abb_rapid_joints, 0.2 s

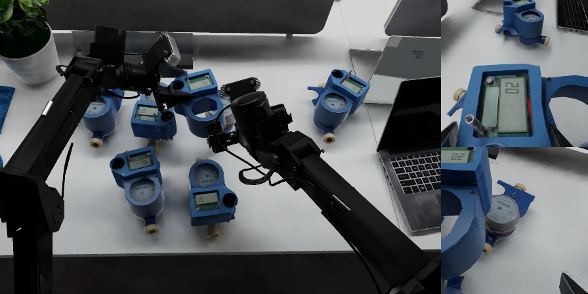R joints 37 101 93 -34 17 7, 437 -58 219, 72 17 -67, 31 -95 9, 87. L joints -11 128 126 -43 51 37, 528 67 220, 26 -86 -44, -94 -33 8, 69. Camera -1 0 871, 50 -2 -87, 3 -100 4
T_ROB_R: MoveAbsJ [36.8,100.5,92.7,-34.2,17.5,7.4], vmax, fine, tool0;
T_ROB_R: g_MoveTo 87.2;
T_ROB_L: MoveAbsJ [-10.7,127.8,126.3,-43.1,51.3,36.8], vmax, fine, tool0;
T_ROB_L: g_MoveTo 68.8;

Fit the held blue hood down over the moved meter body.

T_ROB_R: MoveAbsJ [36.8,101.0,92.9,-34.4,17.4,7.1], vmax, fine, tool0;
T_ROB_R: g_MoveTo 87.8;
T_ROB_L: MoveAbsJ [-13.6,128.8,123.1,-34.9,48.9,33.1], vmax, fine, tool0;
T_ROB_L: g_MoveTo 48.8;
